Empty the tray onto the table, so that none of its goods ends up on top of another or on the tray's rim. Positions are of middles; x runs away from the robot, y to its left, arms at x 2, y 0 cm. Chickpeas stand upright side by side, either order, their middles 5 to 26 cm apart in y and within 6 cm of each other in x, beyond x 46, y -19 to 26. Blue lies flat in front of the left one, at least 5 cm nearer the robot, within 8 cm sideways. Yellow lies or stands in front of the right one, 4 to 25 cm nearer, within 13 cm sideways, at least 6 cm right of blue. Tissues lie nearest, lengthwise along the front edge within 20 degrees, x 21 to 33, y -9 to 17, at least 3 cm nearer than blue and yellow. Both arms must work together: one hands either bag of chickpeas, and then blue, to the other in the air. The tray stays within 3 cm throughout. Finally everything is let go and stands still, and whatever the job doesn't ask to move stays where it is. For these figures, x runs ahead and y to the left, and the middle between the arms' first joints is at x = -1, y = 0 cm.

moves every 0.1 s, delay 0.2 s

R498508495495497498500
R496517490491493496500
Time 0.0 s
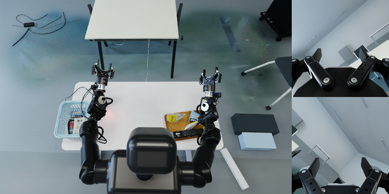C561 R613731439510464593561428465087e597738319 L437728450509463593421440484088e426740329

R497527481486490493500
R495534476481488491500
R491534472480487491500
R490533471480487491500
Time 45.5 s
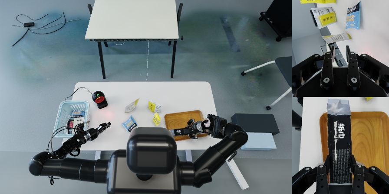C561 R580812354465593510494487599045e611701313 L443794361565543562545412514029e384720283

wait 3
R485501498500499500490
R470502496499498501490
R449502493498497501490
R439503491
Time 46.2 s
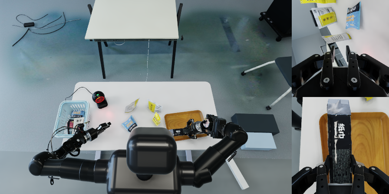C561 R575813354465593509493488599045e609701315 L443794361565543562545412514029e384720283

R431503487498497502490
R433504485498498502490
R434506484
R434507480498499500490
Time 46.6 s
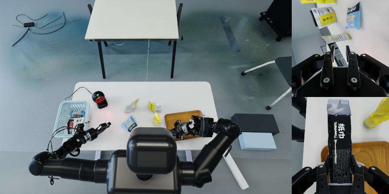C561 R549813351464593509494488599045e601703323 L443794361565543562545412514029e384720283

R433507480498500500490
R433507480499501500490
R434509480500503500490
R435511480500504500490
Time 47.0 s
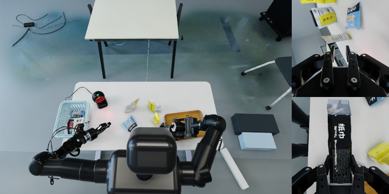C561 R523816347465593510498489599045e588710331 L443794361565543562545412514029e384720283

R457517485
R479522491499500500490
R495519497
R497513497
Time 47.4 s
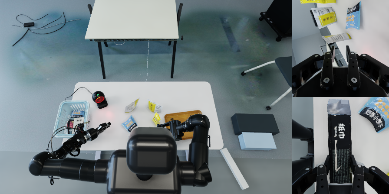C561 R506822342466593511502489599045e576719335 L443794361565543562545412514029e384720283

R499507499500500500520
R499503499500500500520e494497501
R499501500500500500517e494496502
hold
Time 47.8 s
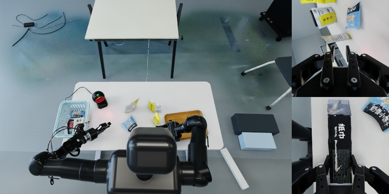C561 R506825341466593511503489599061e574722335 L443794361565543562545412514029e384720283

hold
hold
hold
R506485498
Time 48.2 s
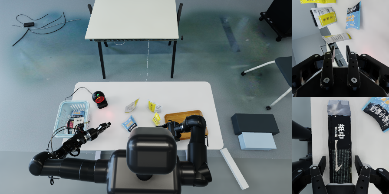C561 R505825342466593511502489599064e574719335 L443794361565543562545412514029e384720283

R512469496
R518456500
R522450502
R519459503e517455492
R514470504e509462492
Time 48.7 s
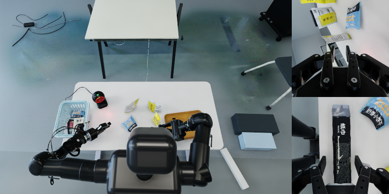C561 R511810339466594510502490599064e579709334 L443794361565543562545412514029e384720283

R507484503
R502493503
hold
hold
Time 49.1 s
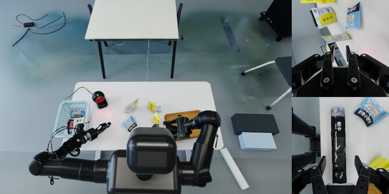C561 R515802340466593511502489599064e583699332 L443794361565543562545412514029e384720283

hold
hold
hold
hold
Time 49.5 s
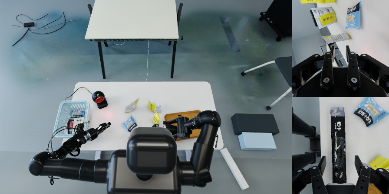C561 R515802340466593511502489599064e583699332 L443794361565543562545412514029e384720283

hold
hold
hold
hold
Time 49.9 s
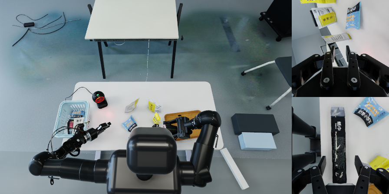C561 R515802340466593511502489599064e583699332 L443794361565543562545412514029e384720283

hold
hold
hold
hold
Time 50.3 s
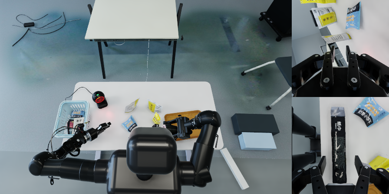C561 R515802340466593511502489599064e583699332 L443794361565543562545412514029e384720283

done
